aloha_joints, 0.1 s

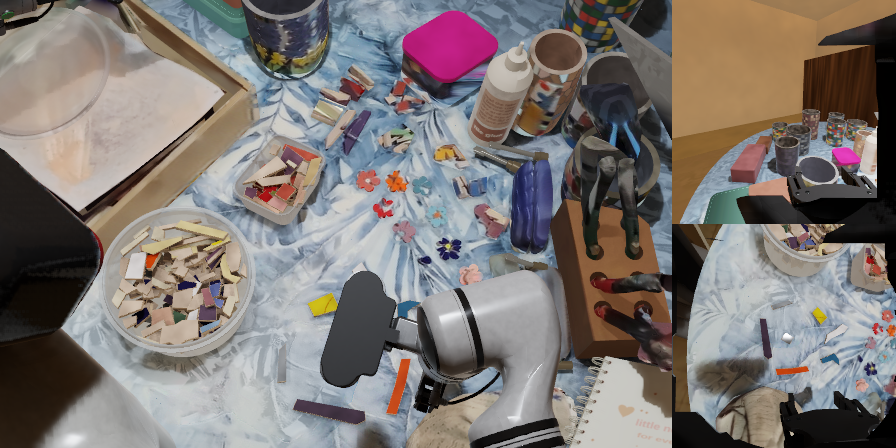R joints 34 83 -122 -105 57 84 -57, 309 -196 87, 14 9 -99, 91 38 16, 61. L joints 10 -122 56 105 103 61 -119, 426 311 241, 92 -29 -27, -30 -95 1, 62. Camera 70 -263 959, 31 27 -91, 65 -76 0
[0.166, -2.121, 0.978, 1.827, 1.804, 1.071, -2.085, 1.00, 0.598, 1.457, -2.126, -1.838, 0.992, 1.469, -1.003, 0.98]

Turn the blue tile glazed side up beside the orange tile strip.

[0.166, -2.121, 0.978, 1.827, 1.804, 1.071, -2.085, 1.00, 0.651, 1.520, -2.064, -1.761, 1.003, 1.590, -0.688, 1.00]
